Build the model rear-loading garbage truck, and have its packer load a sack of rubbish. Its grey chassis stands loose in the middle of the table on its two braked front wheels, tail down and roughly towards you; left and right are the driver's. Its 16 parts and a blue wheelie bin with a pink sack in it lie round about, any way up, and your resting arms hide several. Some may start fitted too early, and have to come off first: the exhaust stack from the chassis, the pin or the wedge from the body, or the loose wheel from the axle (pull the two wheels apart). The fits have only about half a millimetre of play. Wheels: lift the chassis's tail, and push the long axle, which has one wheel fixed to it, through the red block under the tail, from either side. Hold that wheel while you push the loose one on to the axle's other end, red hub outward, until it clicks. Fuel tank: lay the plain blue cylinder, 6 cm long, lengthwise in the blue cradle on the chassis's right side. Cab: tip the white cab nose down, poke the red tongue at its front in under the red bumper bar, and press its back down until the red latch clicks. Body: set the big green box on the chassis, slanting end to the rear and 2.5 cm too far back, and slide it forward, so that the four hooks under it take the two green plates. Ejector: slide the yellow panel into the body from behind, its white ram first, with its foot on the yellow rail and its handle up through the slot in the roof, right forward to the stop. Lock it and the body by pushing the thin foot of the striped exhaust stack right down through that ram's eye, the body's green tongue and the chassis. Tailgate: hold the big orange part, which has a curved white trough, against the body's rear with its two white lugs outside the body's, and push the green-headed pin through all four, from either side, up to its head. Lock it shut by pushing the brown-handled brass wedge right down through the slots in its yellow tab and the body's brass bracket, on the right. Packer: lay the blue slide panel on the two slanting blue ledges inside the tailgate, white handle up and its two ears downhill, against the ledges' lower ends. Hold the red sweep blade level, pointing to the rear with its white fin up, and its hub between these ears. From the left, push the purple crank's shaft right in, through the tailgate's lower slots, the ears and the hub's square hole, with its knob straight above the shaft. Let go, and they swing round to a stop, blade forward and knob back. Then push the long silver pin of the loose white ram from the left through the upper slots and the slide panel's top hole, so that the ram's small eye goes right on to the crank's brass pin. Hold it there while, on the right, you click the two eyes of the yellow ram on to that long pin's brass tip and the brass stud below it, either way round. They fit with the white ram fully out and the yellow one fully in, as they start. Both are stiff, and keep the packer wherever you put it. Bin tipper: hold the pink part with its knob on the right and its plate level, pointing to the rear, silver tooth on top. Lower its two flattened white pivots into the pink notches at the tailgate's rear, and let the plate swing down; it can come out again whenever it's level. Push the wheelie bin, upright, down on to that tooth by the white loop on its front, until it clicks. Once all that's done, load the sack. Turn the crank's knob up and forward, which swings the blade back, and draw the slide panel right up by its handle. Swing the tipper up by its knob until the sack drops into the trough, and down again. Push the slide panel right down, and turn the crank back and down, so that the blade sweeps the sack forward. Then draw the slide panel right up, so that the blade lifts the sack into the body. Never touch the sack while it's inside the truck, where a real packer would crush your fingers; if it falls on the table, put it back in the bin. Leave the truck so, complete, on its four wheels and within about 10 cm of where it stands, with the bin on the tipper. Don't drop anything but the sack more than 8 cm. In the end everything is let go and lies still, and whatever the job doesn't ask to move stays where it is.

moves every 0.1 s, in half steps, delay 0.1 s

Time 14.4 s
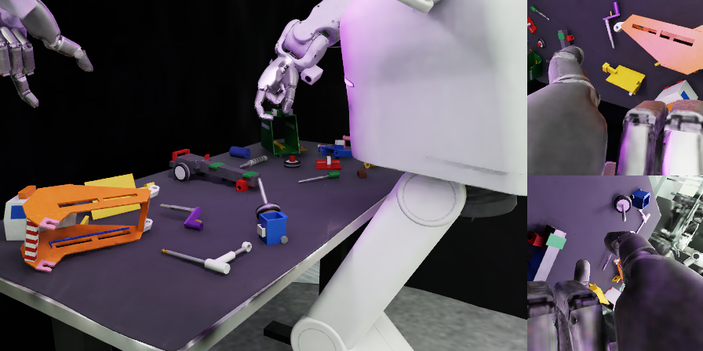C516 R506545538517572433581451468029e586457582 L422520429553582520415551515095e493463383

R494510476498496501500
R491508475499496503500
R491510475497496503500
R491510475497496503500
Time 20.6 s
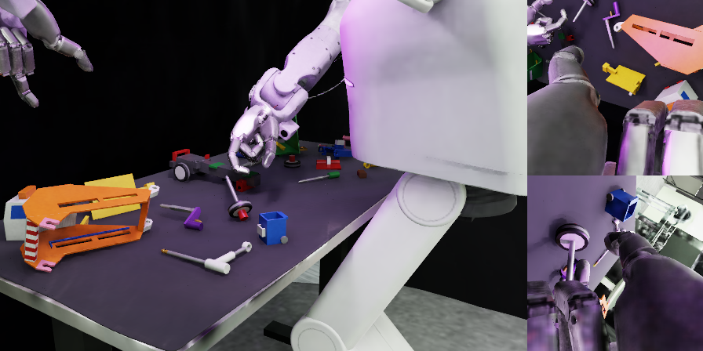C516 R491563494522564426591460493029e559481566 L422520429553582520415551515095e493463383

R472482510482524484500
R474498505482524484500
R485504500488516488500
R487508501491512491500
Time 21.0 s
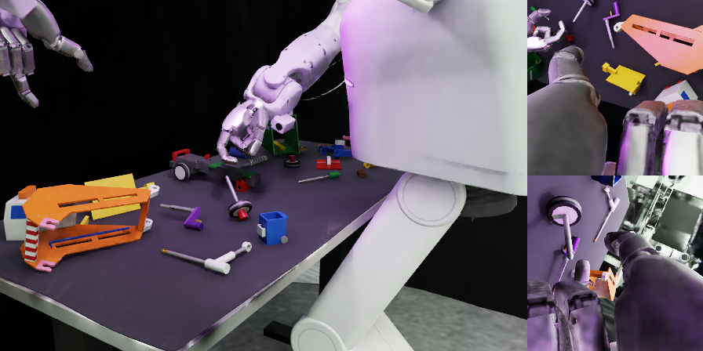C516 R486561495516552416584449484029e560483567 L422520429553582520415551515095e493463383

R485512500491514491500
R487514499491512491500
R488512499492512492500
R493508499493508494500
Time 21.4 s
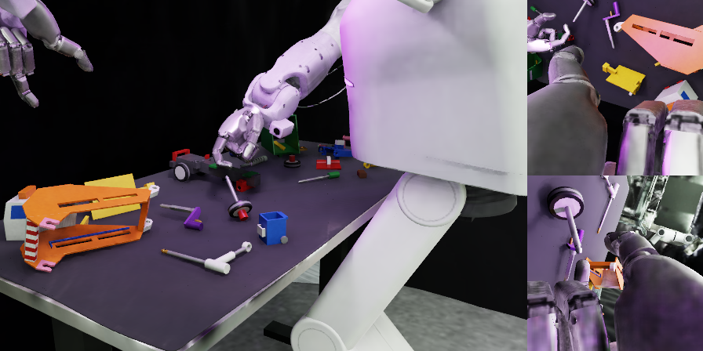C516 R483563495511546412579442480029e560487566 L422520429553582520415551515095e493463383

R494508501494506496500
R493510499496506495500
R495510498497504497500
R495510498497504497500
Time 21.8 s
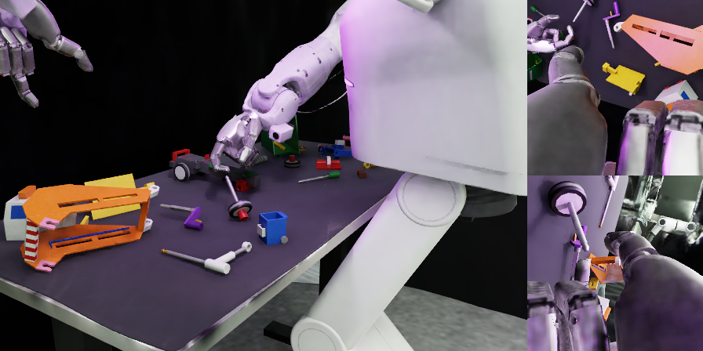C516 R482566496508544410577440478029e560490565 L422520429553582520415551515095e493463383

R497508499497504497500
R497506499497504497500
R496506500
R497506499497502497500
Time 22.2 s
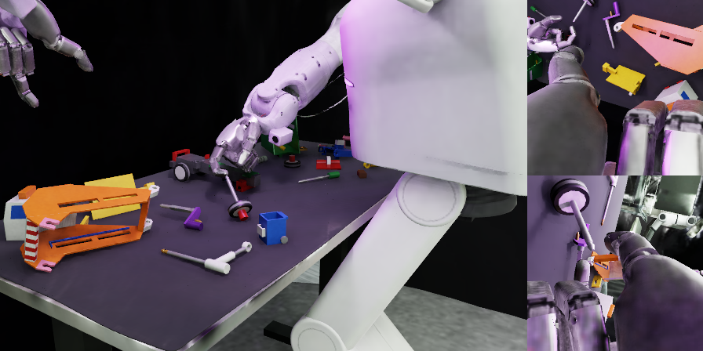C516 R481567496507542409575438477029e560491564 L422520429553582520415551515095e493463383

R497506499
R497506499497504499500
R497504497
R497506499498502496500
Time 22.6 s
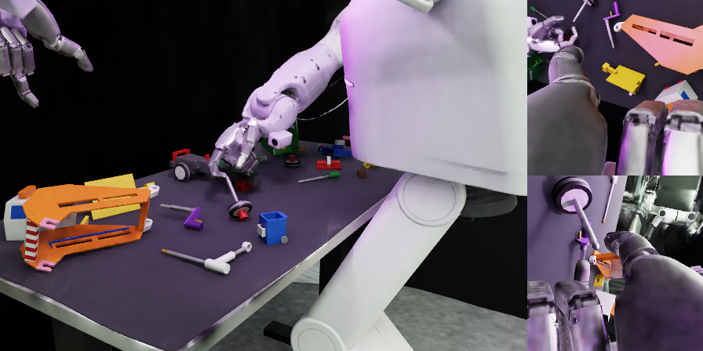C516 R481569495505540409574437477029e560493564 L422520429553582520415551515095e493463383

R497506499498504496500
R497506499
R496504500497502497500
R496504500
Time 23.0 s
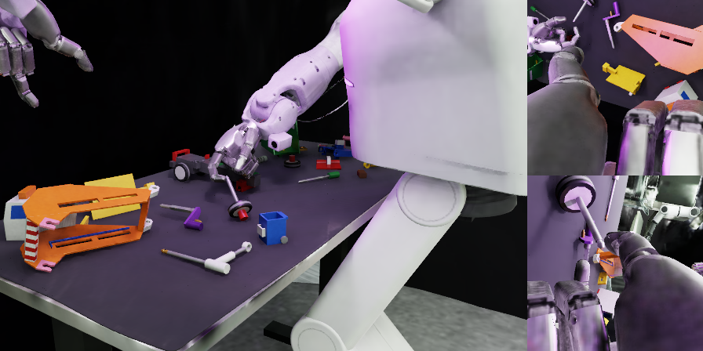C516 R480570496504539408572435476029e560494563 L422520429553582520415551515095e493463383

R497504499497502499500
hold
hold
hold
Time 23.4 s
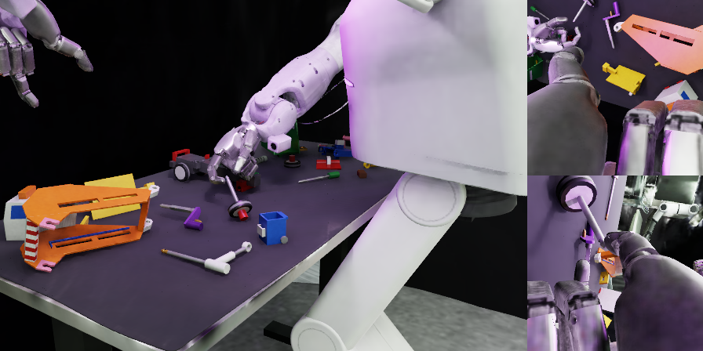C516 R480571495504538408571434476029e559495562 L422520429553582520415551515095e493463383

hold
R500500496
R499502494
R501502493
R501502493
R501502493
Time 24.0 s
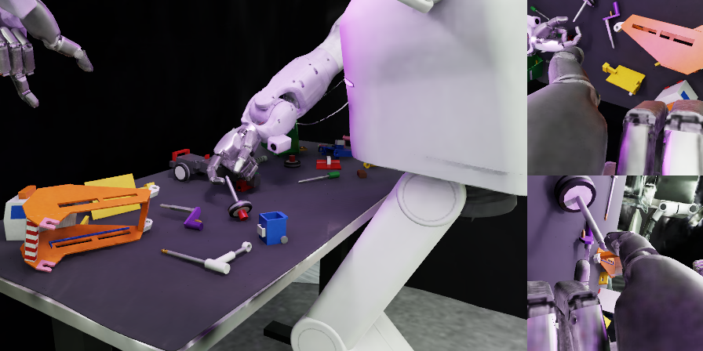C516 R480571494504538408572434476029e559495562 L422520429553582520415551515095e493463383

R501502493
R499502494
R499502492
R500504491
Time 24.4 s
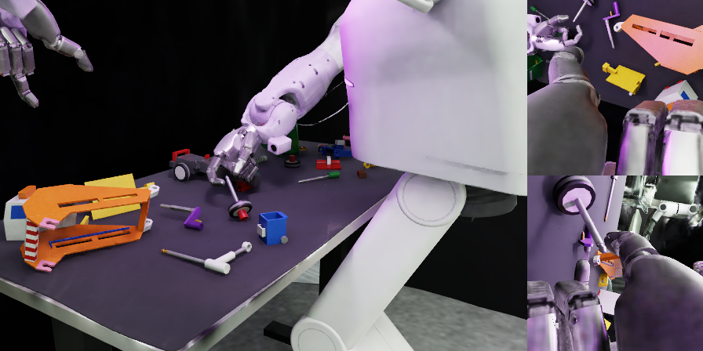C516 R480571493504538408572434476029e559495561 L422520429553582520415551515095e493463383

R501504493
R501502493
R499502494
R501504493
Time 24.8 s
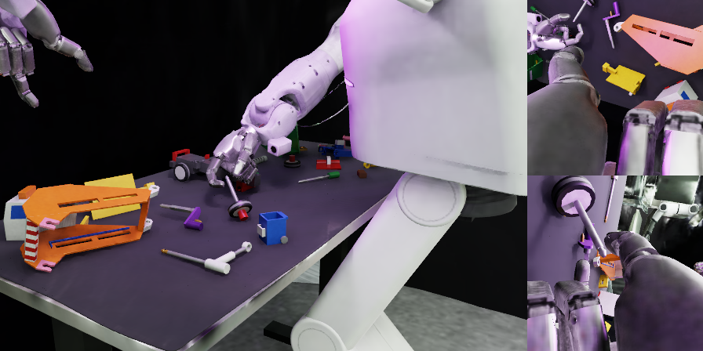C516 R480572491504538408572434476029e559496561 L422520429553582520415551515095e493463383

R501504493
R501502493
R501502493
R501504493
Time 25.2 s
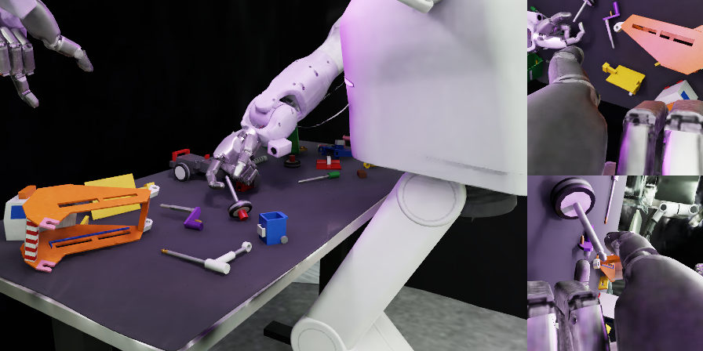C516 R480572490504538408572434476029e558496560 L422520429553582520415551515095e493463383

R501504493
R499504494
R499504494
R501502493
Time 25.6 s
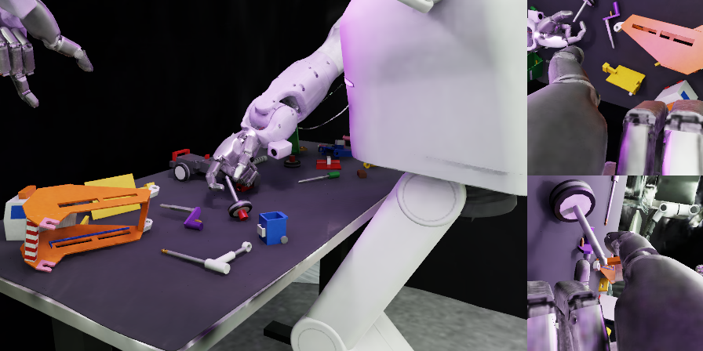C516 R480573489504538407572434476029e558497559 L422520429553582520415551515095e493463383

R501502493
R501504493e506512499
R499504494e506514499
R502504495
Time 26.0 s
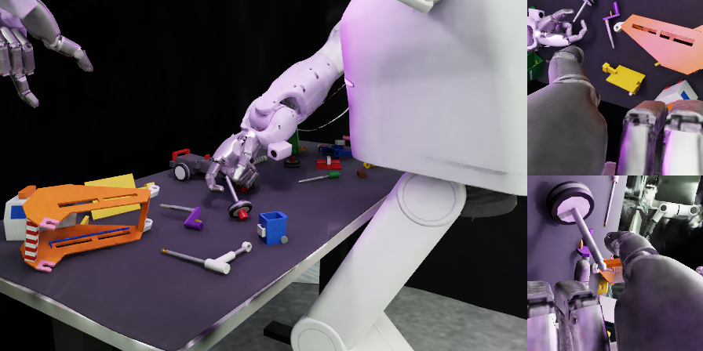C516 R480573487503538407572434476029e558498559 L422520429553582520415551515095e493463383

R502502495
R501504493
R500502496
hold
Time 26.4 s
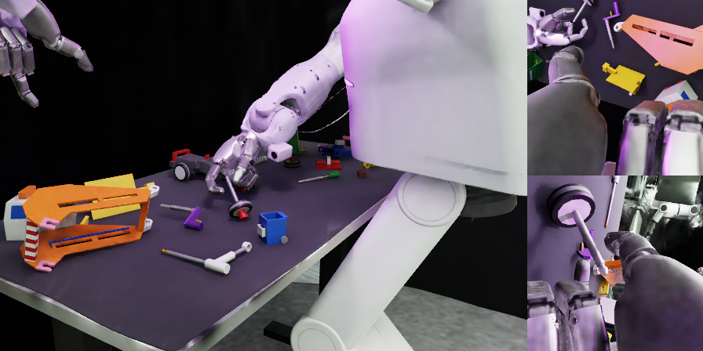C516 R480574486504538407571434476029e558499559 L422520429553582520415551515095e493463383

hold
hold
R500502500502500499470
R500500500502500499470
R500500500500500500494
